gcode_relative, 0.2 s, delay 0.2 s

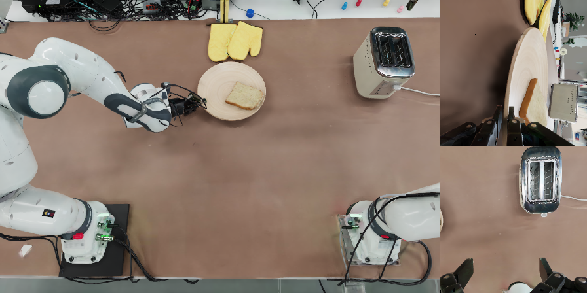R 508 -533 501, -8 -2 -100, -7 -100 2, 85. L 490 104 48, 44 -78 -44, 23 -38 90, 9. Camera -83 13 1041, 35 2 -94, 0 -100 -2

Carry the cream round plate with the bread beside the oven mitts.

T2 G91 G1 X-0.6 Y-0.1 Z0.1 A0.0 B0.0 C0.0 S0.0
